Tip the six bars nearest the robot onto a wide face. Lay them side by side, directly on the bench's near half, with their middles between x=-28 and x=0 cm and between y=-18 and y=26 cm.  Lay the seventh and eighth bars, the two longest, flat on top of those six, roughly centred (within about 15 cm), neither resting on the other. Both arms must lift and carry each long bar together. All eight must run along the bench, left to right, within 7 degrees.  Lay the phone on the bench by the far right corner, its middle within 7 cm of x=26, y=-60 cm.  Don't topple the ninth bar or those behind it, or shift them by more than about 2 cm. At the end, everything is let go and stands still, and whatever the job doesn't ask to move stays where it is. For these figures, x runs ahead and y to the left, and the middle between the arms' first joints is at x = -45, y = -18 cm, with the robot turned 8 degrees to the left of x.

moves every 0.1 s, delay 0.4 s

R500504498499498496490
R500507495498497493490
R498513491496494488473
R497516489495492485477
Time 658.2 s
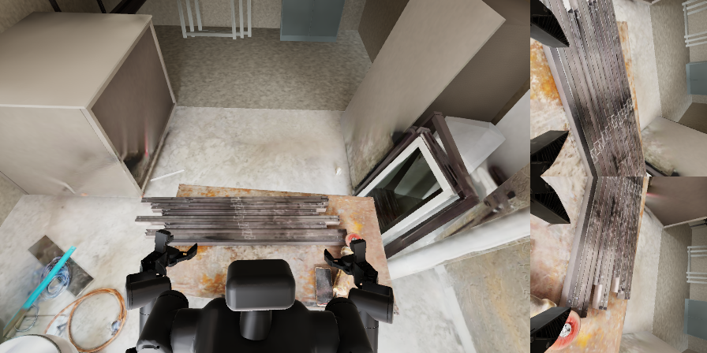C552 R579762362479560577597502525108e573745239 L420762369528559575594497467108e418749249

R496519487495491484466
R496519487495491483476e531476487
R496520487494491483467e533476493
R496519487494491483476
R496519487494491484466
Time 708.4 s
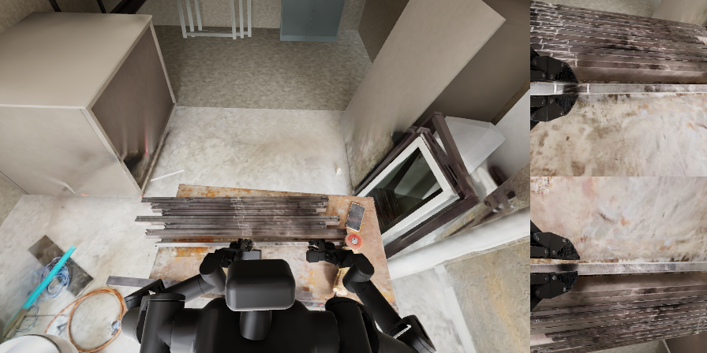C552 R560801381466577554500443582018e608730265 L485798378534577554500557418017e400742293

R496502497 L500501499
R496502497 L500501499
R497502497 L500501499
R497502497 L500501499
R496502497 L500501499
R496502497
R497502497
R497502497
R496502497 L500502499499500500514
R496502497 L500502500499500500514
R497502497 L500507504500500500512
R497502497 L500509509501500500505
R496502497 L498507508
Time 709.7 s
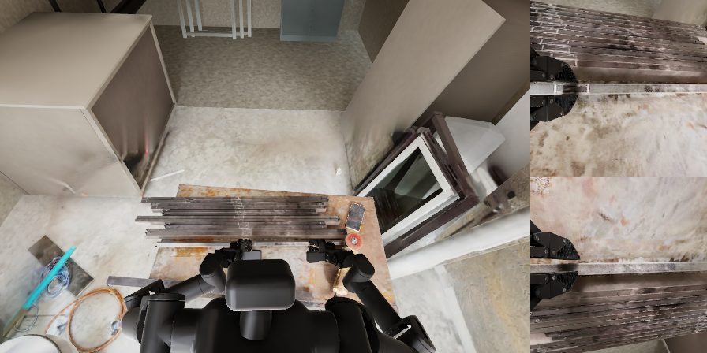C552 R559801381466577554500442582018e608730265 L485798378534577554500557418017e400742293

R496502497 L498502505500499501478
R497502497 L499500504501499500477
R497501497 L499500503500499500483
R496501496 L499501499499500500490
R496497496 L499498498499500501491
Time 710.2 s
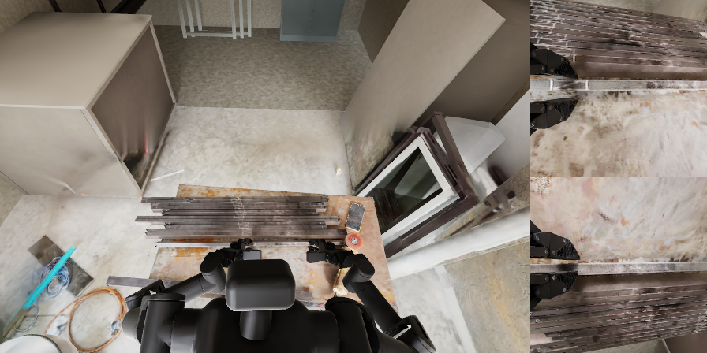C552 R559801381466577554500442582017e608730265 L485802379535577553500557418027e401742293

R496494496 L499495498500500501491
R497491495 L499491498
R497489495 L499489497
R497493496 L500493498
R497497498 L500497500
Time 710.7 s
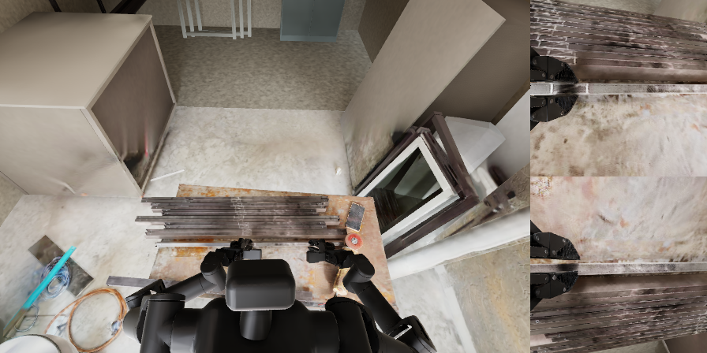C552 R559801380466577554499443582017e608729265 L485801379534577553500557418017e401742293

R497499499
R497498500 L500498501
R497498500 L500498501
R497498500 L500498502
R498498500 L500499502
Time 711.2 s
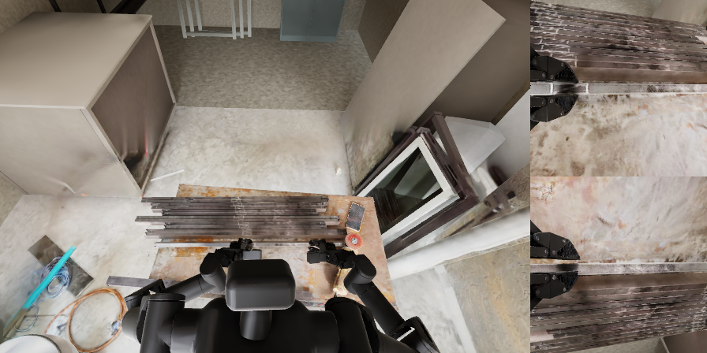C552 R559798379466577553499443582017e609728264 L485798378534577554500557418017e400742293

R497498500 L500499502
R498499500
R498499500
R497499500
R497499500
R498499500
R498499499
R497499499
R487499498 L490499498
R478498496 L480498497
R467498494 L470498495
R462497494 L465498494499500500490
R466498495499499500490 L469498495
R467497492 L470498492
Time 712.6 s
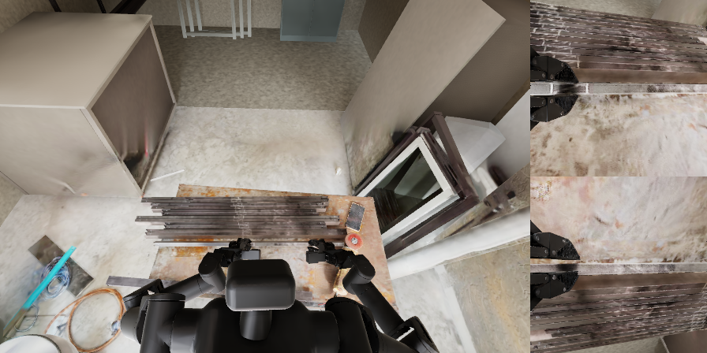C552 R557798378466577554500443582017e608729264 L483798378534577554500557418017e398741292

R465497488 L468498488
R468499486 L470498487
R473500479499501501490 L475499482499501500490
R475500472 L478500477
R475502469499501501490 L478501474498502500490
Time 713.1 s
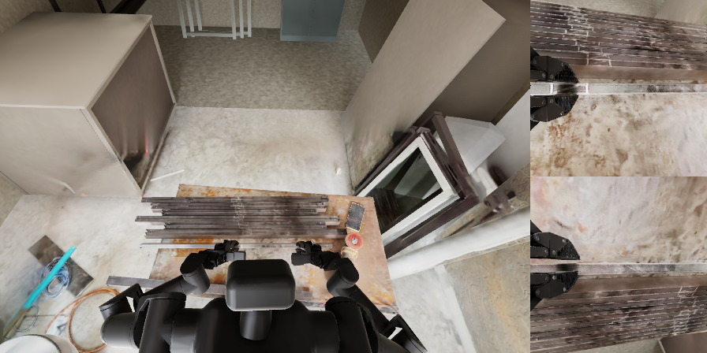C552 R542796375466578553499443583017e603735263 L468797375534577553500557418017e386732285

R477502467499501501490 L480502473
R479502466499502501490 L481501472499502501490
R479503465 L482502471
R479502465499501501490 L482502471499502500490
R479502464499502501490 L482502470
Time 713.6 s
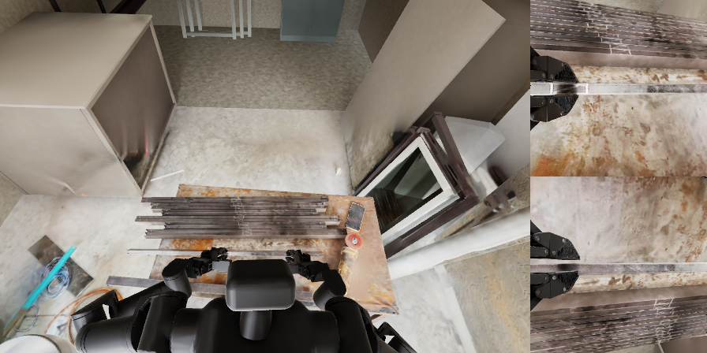C552 R531796365467578553501444583017e599738259 L457797366535578552499556417017e376721277

R479502464 L482502471499502501490
R479504464498502501490 L482503471498503501490
R480504467 L483504473498503501490
R486503476 L489503481
R492508487 L495508489
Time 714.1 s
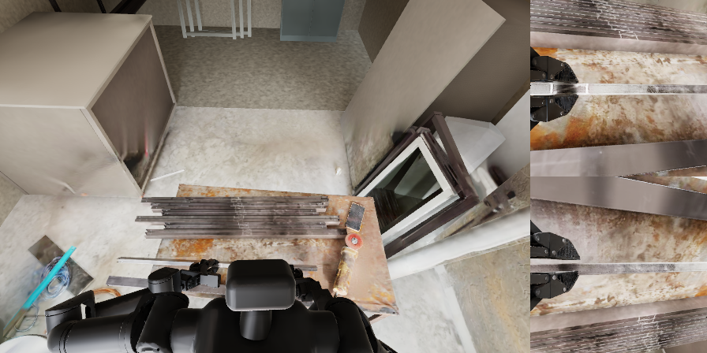C552 R521797348469578554504444583017e594738247 L447797351537578551496556417017e367702275

R495512493 L498513495
R496511495 L498513496
R497507497 L499508497
R497502498499500500514 L499504498499500500514
R496501496499499500507 L498503496499499500507
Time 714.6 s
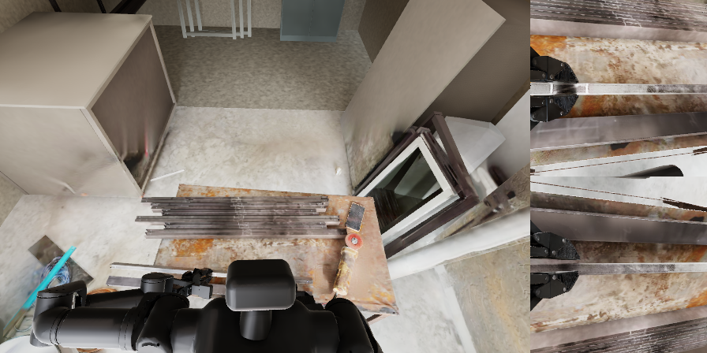C552 R516799337470579554506445583017e591737240 L442799343538579549493555417017e365689280

R497500496 L497501496
R498498496 L498499496
R501489490 L494490491
R505481484 L491481486
R503487487 L494487489
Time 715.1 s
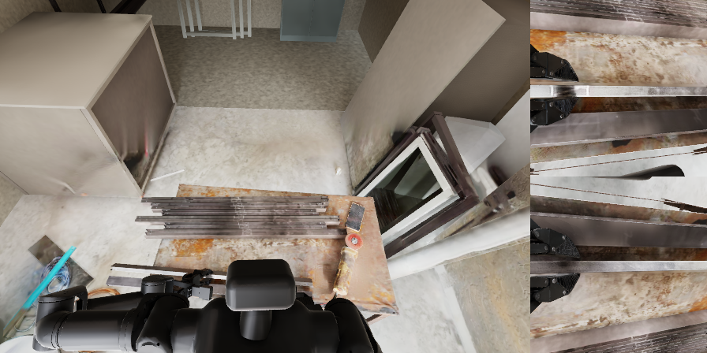C552 R515801337470579554506446584024e590737240 L441801342538579549494555416024e365691279

R500497493 L499497494
R499501497 L500500498
R499501498
R499501498
R499501498
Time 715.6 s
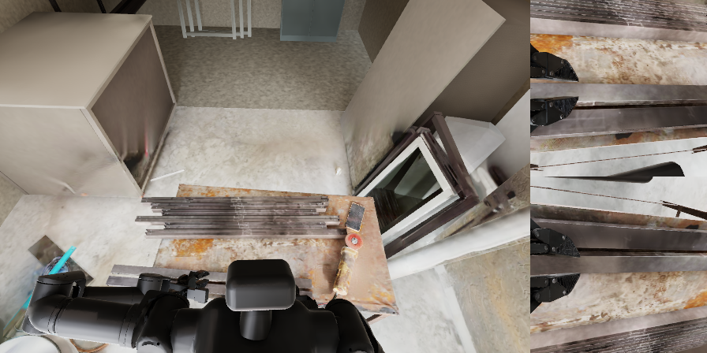C552 R517796333470579554506445583024e593734238 L439796339538579549494555416024e365680285

R498500498
R498500498
R498500498
R498501498
R498501498
R498501498
R498501498
R507496509 L509498511
R517491520 L518495523
R519488524 L518492525
R519490524502499500500 L518493527502498499500
R520492525501498500500 L520494529
R526490531 L522493533502497499500
R518493522502499499500 L514495524502497500500
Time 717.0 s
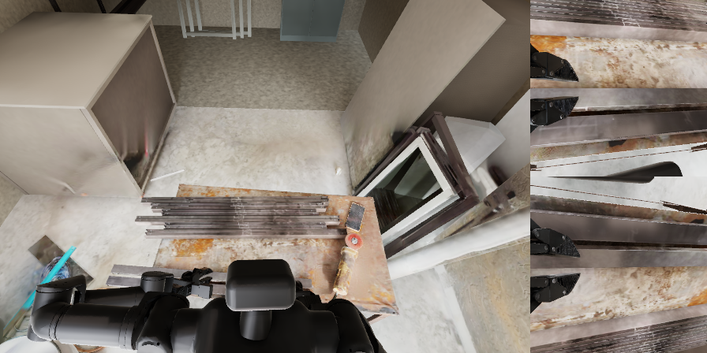C552 R521794337469579553506446584024e596733240 L443796343538580547493553416024e365687281

R518496522502499499508 L515497522
R521499524501498500508 L518499526501499500500
R527497531501499499506 L522498532
R520498522 L514498522501498499500
R518498521501499499505 L514498522
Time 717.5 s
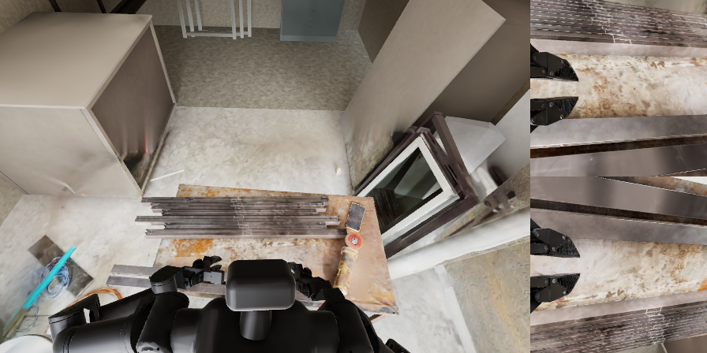C552 R530791348468578553504445584025e602731247 L452793355537579549495555416024e370710273

R520499524501498500505 L518500525
R527498531 L523498531501498500500
R519498522 L515498522
R519498521501499499505 L515499521
R520499523501498500505 L516501525500499501500
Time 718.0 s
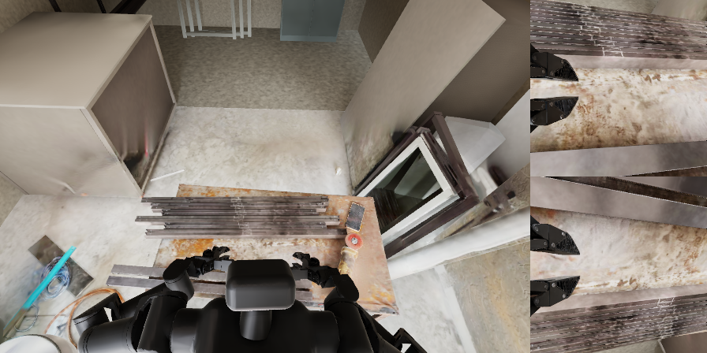C552 R539791360466578552502445584033e606729253 L461793367536578551497555417024e379725277

R524499526 L519498527501498500500
R519499521 L516498521
R514498517 L511500517
R512499514 L509500514
R510499512500499499500 L508500512
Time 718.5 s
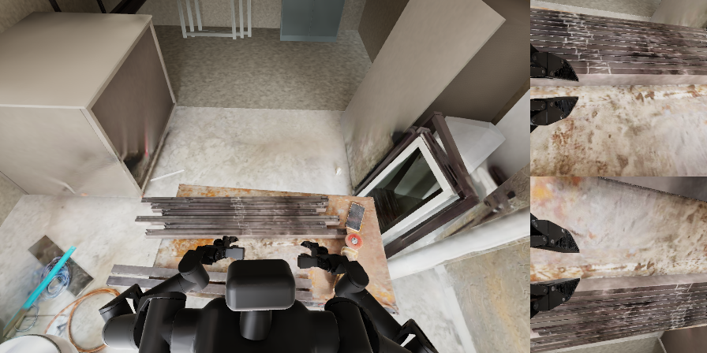C552 R549790371466577553501444583039e609727259 L470793379535578552498556417024e389735286

R508499509 L506500509501499500500
R505499507 L504500508
R504501505 L504500506
R504501504 L503500506
R503501504 L502501505
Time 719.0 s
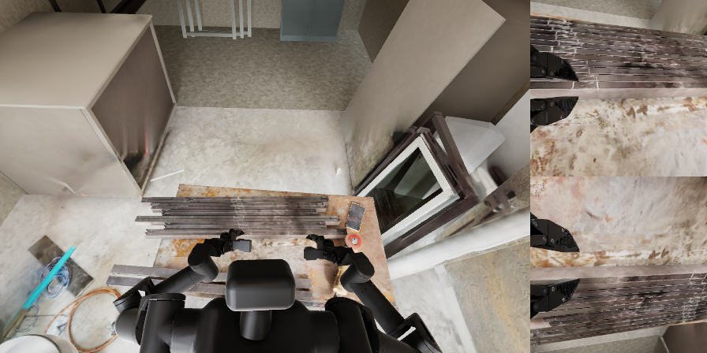C552 R556790379466577553500443582040e610727264 L475792386535577553499557418024e396739292

R503500504 L502501505
R503500504500499500500 L503500505
R502501502 L502500503
hold
hold
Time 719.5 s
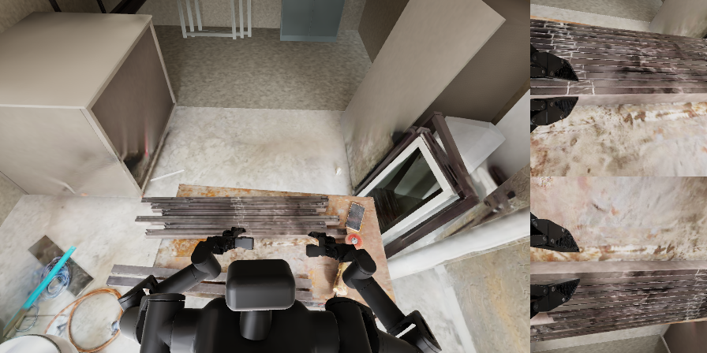C552 R558789382466577554500443582040e610727266 L477792389535577554500557418024e398740294

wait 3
R499507503 L500508500
R500513507 L500516499
R500516508 L500519497
R500515507 L500518496
R499509504 L500514495
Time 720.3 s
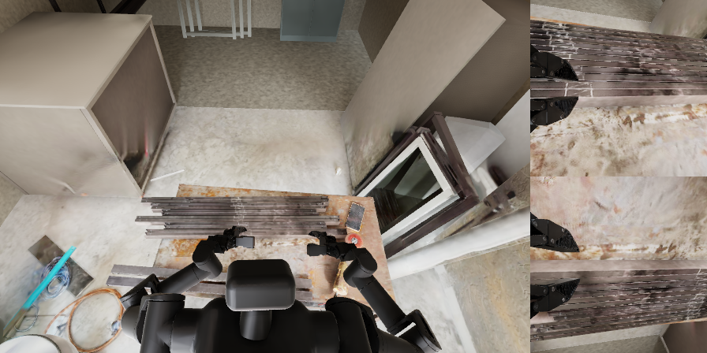C552 R558790383466577553499443582040e610727267 L478792390534577554500557418024e399740295

R499503501 L501512493
L501509493
L500510492
L500509488
L500509484
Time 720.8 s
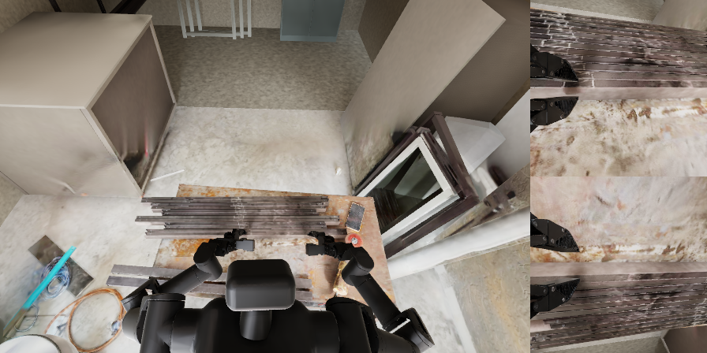C552 R558796386466578553499443582040e608730270 L478799390534577554500558418024e400741294

L499509483497500500500
L499509484497500501500
L499509485497500501500
L499509488
L499509488
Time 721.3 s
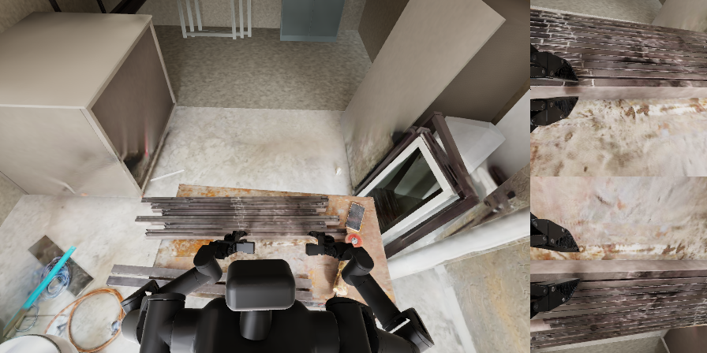C552 R558796386466577553499443582040e608730270 L478799388535575556500559419024e400742292

L499508486
L499508485
L499508488
L499508491
L499508492
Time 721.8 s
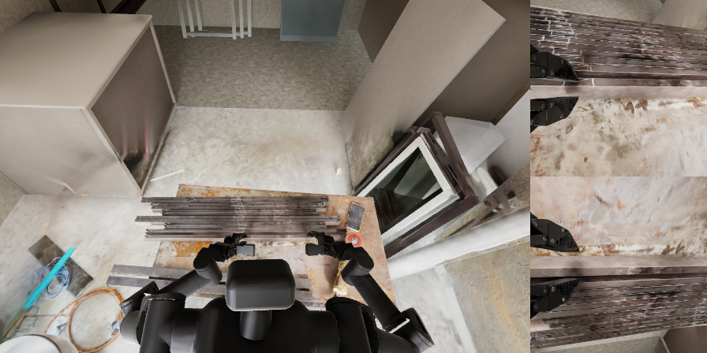C552 R558796386466577553499443582040e608730270 L478799385534576556500559419024e399742290

L499508492
L499508493
L499508494
L499508494
L499508493
L499508493
L499508494
L499508494
L499508493
L499508494
L499508494
R500508502498500500506 L499508492
R500516504496500500506 L499508490
R500515501492500500500 L499508488
R500508498490500500500 L499508488
R500502499488500501489 L499508490
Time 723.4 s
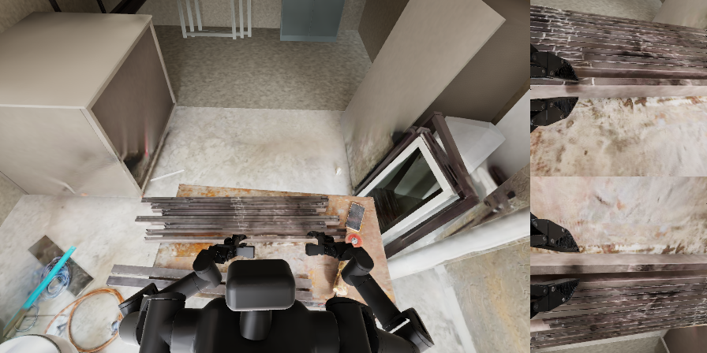C552 R558797386466578553499444583040e608730270 L478799384534576555500559419024e399742289

R501502499486500501488 L499508491
R501502502487500500483 L500500496498500500515
R501505502488500500488 L500493500498500500515
R500504500493500500473 L500496511497500500517
R500503499497500500477 L500499521498500500510
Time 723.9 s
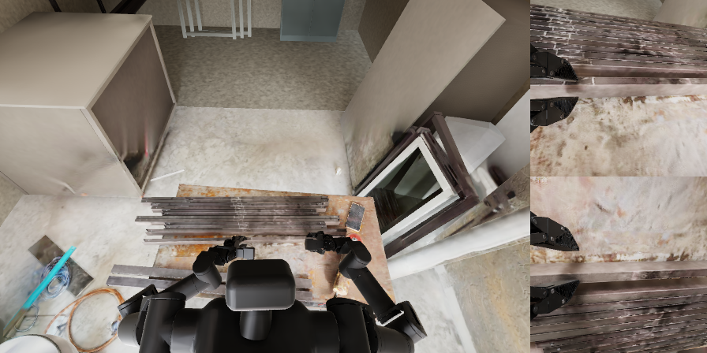C552 R558801385465586539499459591041e606732277 L478799382534576555500559419024e398742288

R500504496498500500485 L500501520499499500506
R500504496498500500485 L500500510495499500500
R500504496498500500486 L500501501491500500500
R500504496 L499499503489500500489
R500505496 L499498503487499499489
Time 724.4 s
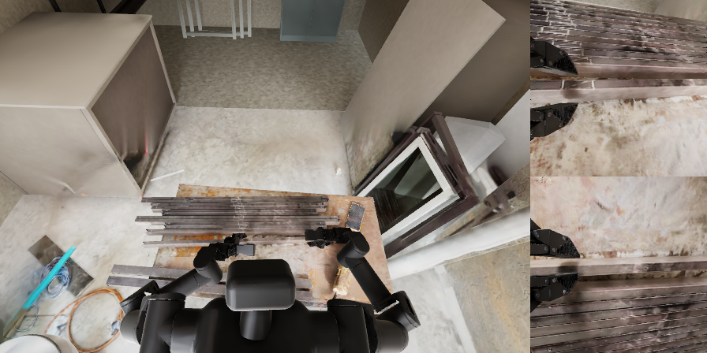C552 R559801386466589528499469595023e604732284 L478801384534579551500554416043e400742292

R500505496 L499496508489499499483
R500504496 L498497508490499500488
R500504496 L499497507495499500474
R500504496 L500498506500500500478
R500505496 L500498503501500500484
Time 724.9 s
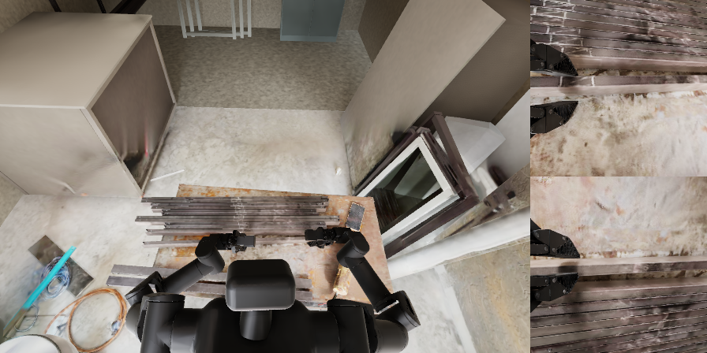C552 R559801386466590528499470595022e604732284 L478803383534588533500535406035e402741298

R500505496 L500498502501500500485
R500505496 L500498502501500500485
R500504496 L500498502
R500503496 L500497502
R500500495 L500494501
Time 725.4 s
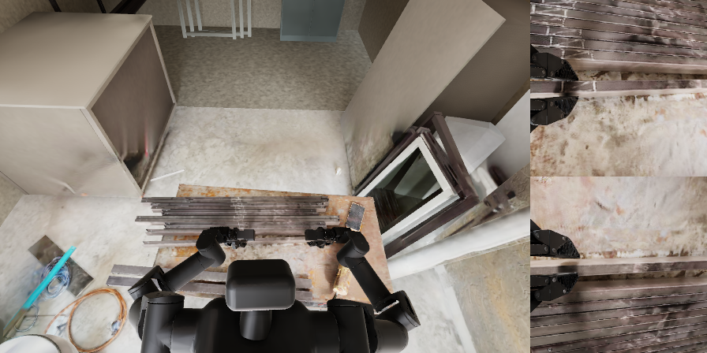C552 R559801386466590528499470595022e604732284 L478803384534590527500528404023e404740303

R500497494 L500491501
R500494493499500500488 L501488500501500500487
R501492492499500500490 L501486499501500500490
R501495495499500500490 L501490500501500499490
R501499497499500500490 L501494502501500499490
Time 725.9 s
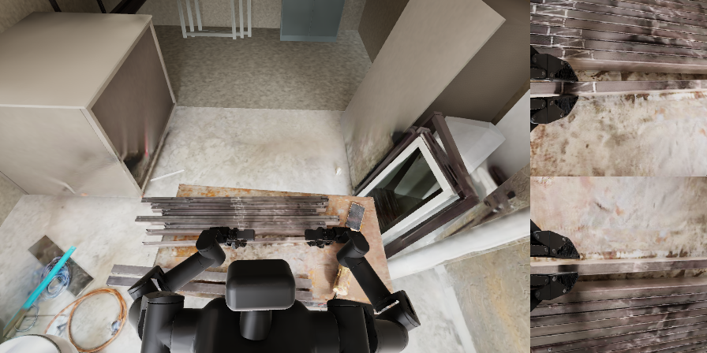C552 R558801386466590528499470595019e604732284 L478802384534590526500528404019e404740302

R501501498 L502496503
R501501499 L502496503
R501501499 L502496503
R501501499 L502496503
R502501499 L502496503
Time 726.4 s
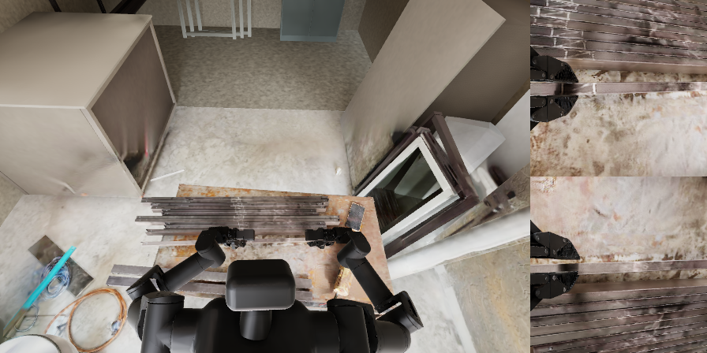C552 R558798384465590527499471596018e605731282 L478799382534590526501528404018e402739302

R502501499 L502496503
R501501499 L502496503
R501501498 L502497502
R501501498 L501497502
R501501498 L501497502
R501502498 L501498501
R501502498 L501498501
R501502498 L501498501
R501502498 L501498501
R501502498 L501498501
R501501498 L501498501
R501501499 L501499501
R501502499
R501502499
R492501497501500500490 L492499499501500500490
R483500496 L483498497502500500490
R471500494502499500490 L471500493502500500490
R464497495504499500490 L464500492503500500490
R470497496504500500490 L470500494
R471497493504500500490 L471501491502499501490
R467496491504499500490 L467501488503499501490
R469497490503499501490 L470502487502499501490
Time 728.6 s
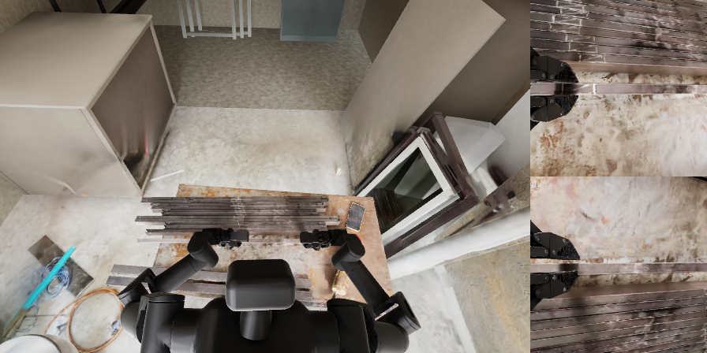C552 R551798382466589529499469595017e603733281 L470798382535589530500532405017e397737298

R475497483505500501490 L475502484504500501490
R478497475507502501490 L478503479506501501490
R477499467507502501490 L477505473505502501490
R483499478504501501490 L483505481
R485500477504501501490 L486505480503501501490
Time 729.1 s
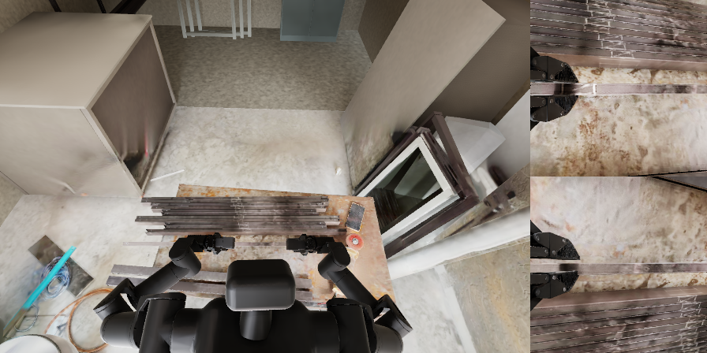C552 R539798378466588533499465593017e599737279 L458797377535587534500536407017e386732288

R485497473506501500490 L485503478506501500490
R483501463505502500490 L483507469504502500490
R487501474503501501490 L487506478
R487503474504501501490 L488506479503501501490
R487500475506501500490 L487504480505501501490
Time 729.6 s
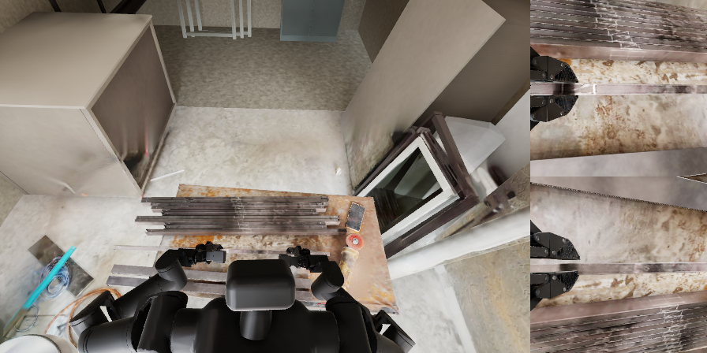C552 R531797365468583545503453588017e599738265 L450796368537583543497547412017e376721276

R488503475503501501490 L488507479502501501490
R492507487 L492511490
R495511496 L495515496
R496509499 L496513498
R498508498 L497509498
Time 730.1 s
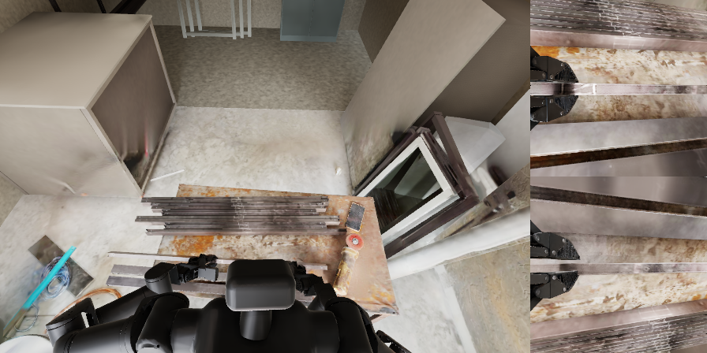C552 R526799352470580553506446584017e598737253 L445798357538579548494554416017e370709270

R499506497498500500514 L498505497499501501514
R499505497498500500507 L498503496499501501507
R499502497 L497501497
R500496500 L494502497
R503486495 L489494491
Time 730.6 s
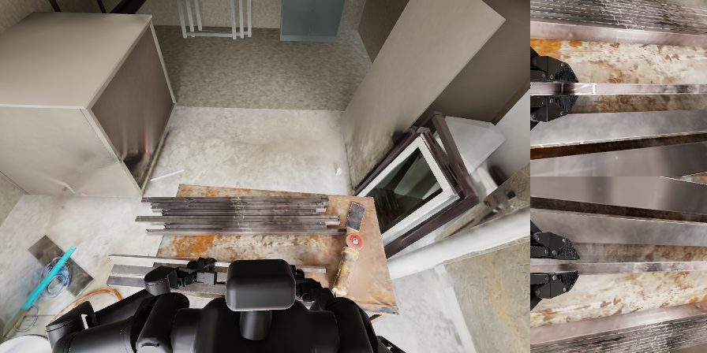C552 R524801350470578554506445583018e597737250 L444802356538579549494555416018e370709268

R507477490 L485485486
R505482495 L488492489
R501492500 L493503492
R500496504 L493507495
R500496504 L494505497
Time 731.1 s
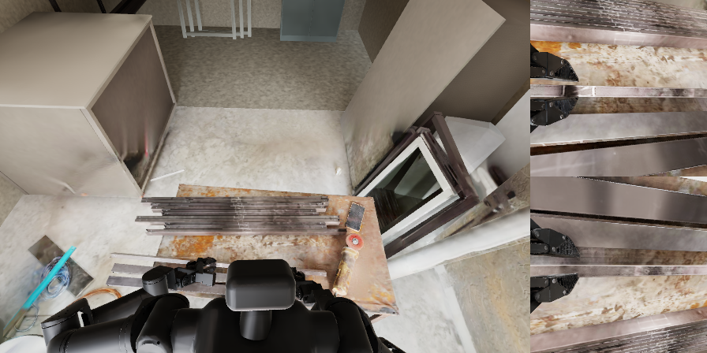C552 R525801347470580552506447585024e598736250 L444799354540578549494555417024e368705269

R500496504 L494506497
R499496504 L494505498
R499495505 L494506498
R499495505 L494506498
R499495505 L494506497
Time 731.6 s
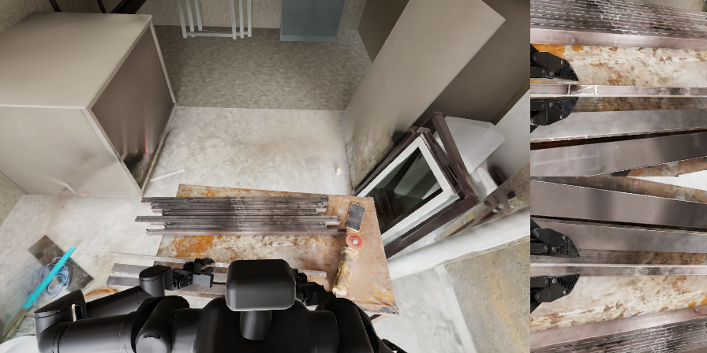C552 R526798345470580552506447585024e600733248 L443796352539578548493555417024e366697273

R499495505 L494506497
R499495505 L494506497
R500497504 L494505497
R500498502 L494505497
L494505498
L494506498e501503497
L494506498
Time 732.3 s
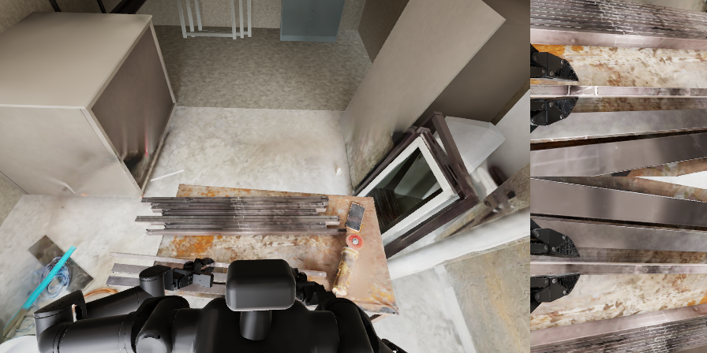C552 R526797345470580552506447584024e600734248 L443795352539578549494555417024e366697273

L494505498
L494505497
L494506497
L494506497
L494505497
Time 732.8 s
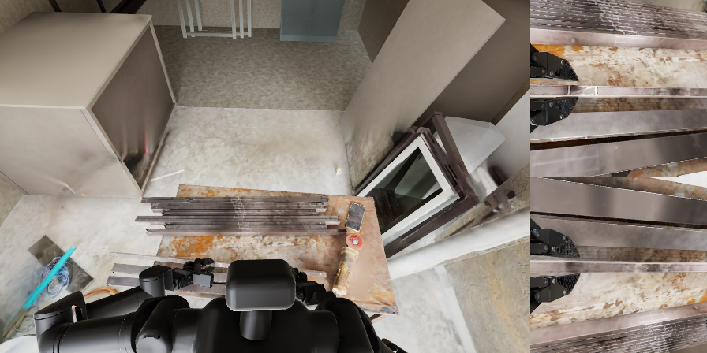C552 R526797346470579553506446584024e600734248 L443795352539578549494555417024e366698272

R493491505502500500490 L494505497
R486482509504500500490 L495505498
R489485521503500501486 L495506498
R497494531501500501491 L495506497
R503497526501500500495 L494506497
